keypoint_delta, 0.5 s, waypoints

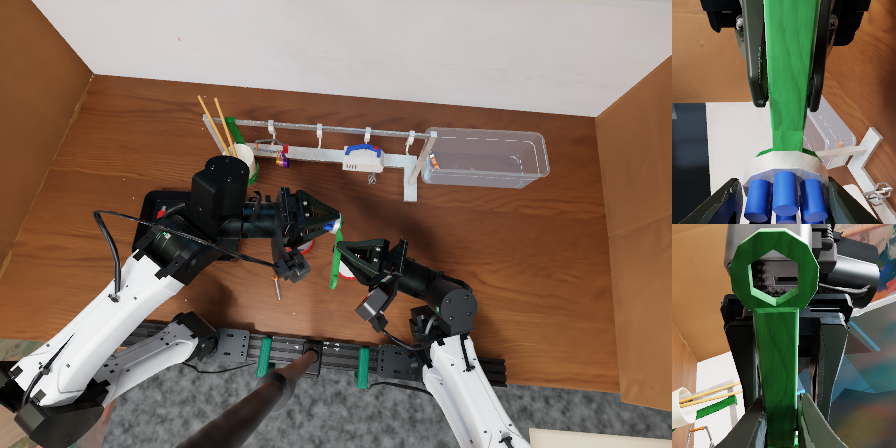R 17 537 153, -91 -25 32, 31 -94 15, 13. L -7 536 201, 93 34 12, -32 93 -16, 36. Camera 871, 1 94 34, 100 -1 0

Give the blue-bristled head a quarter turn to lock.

R506510510514482525509508523 L499502501498513493506486498
